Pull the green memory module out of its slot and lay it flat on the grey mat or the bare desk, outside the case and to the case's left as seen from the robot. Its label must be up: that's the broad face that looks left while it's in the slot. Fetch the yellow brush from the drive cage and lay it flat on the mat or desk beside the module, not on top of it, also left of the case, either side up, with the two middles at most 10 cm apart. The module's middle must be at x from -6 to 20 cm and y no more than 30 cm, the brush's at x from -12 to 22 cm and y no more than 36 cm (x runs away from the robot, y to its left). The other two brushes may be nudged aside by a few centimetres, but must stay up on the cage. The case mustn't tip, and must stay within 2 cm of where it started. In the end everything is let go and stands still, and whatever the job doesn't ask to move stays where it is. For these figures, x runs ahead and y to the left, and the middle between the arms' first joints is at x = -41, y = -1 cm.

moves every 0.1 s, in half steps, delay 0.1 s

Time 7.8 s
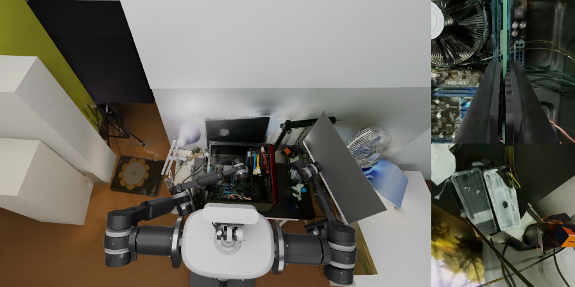C557 R626824406503595532428480566080e646808319 L527837408500599516600501495002e451787362

L500424504
L500452504
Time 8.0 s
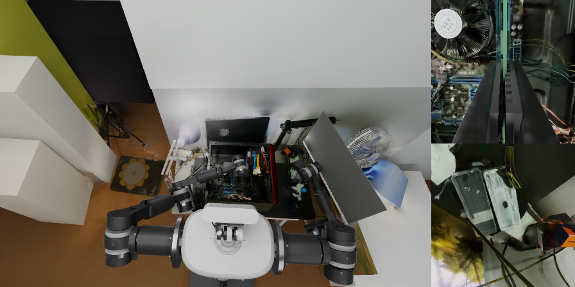C557 R626824406503595532428480566080e646808319 L527827408500599516600500495002e451783365

L499478502
L501494503
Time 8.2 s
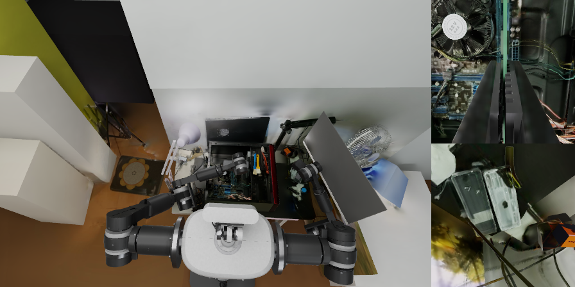C557 R626824406503595532428480566080e646808319 L526823408501599517600500495002e451781366

hold
hold
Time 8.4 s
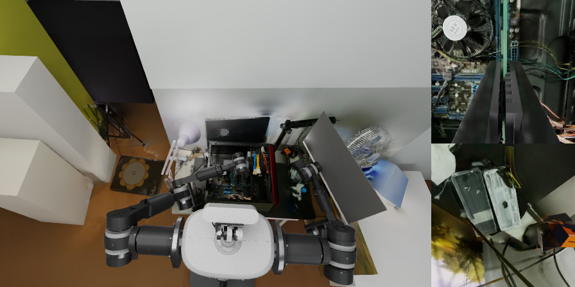C557 R626824406503595532428480566080e646808319 L527823409501599517600500495002e451781367

hold
L484492497
L468486493501500503499
R486494502500494496460 L435470488500500509499
